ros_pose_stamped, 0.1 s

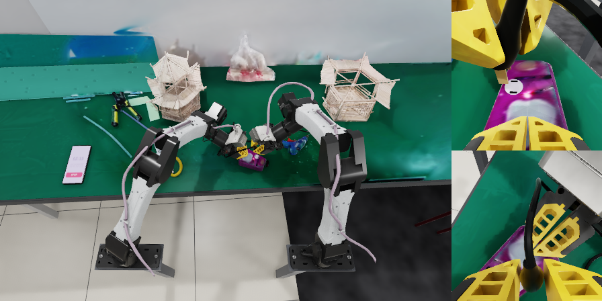R 355 -108 95, -19 72 -67, 92 37 14, 16. L 357 -72 42, -35 -83 -44, -92 38 2, 0. Camera -112 -1 929, 48 0 -88, 0 -100 0
right_pose: {position: {x: 0.3550, y: -0.1080, z: 0.0951}, orientation: {x: -0.487, y: -0.774, z: -0.277, w: 0.296}}
right_gripper: {position: 0.0159}
left_pose: {position: {x: 0.3574, y: -0.0717, z: 0.0424}, orientation: {x: 0.477, y: -0.700, z: 0.287, w: 0.447}}
left_gripper: {position: 0.0000}

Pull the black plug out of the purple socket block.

right_pose: {position: {x: 0.3550, y: -0.1080, z: 0.0951}, orientation: {x: -0.487, y: -0.774, z: -0.277, w: 0.295}}
right_gripper: {position: 0.0000}
left_pose: {position: {x: 0.3604, y: -0.0625, z: 0.0279}, orientation: {x: 0.494, y: -0.706, z: 0.268, w: 0.431}}
